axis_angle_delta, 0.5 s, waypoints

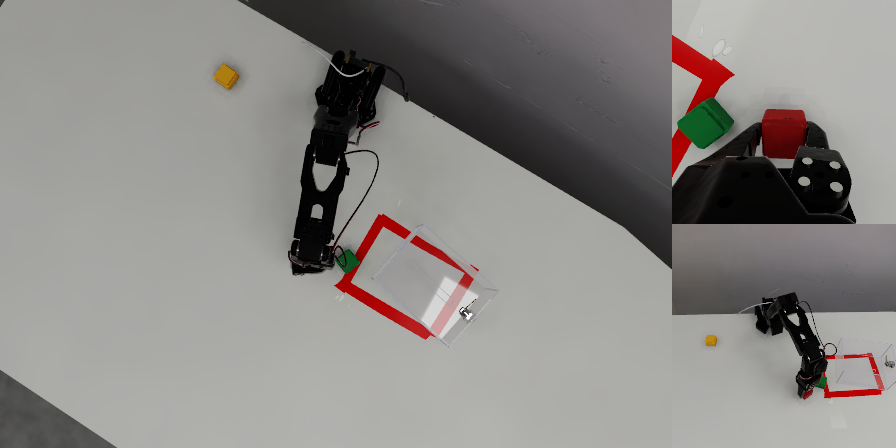R 259 49 33, 13 3 -99, 44 -90 3, 31. Camera 233 91 1007, -6 -3 -100, -39 92 0

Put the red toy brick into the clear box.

position: -1.2 10.2 8.8; rotation: 0.60 -0.45 -0.66 24.7; gripper: 0.0
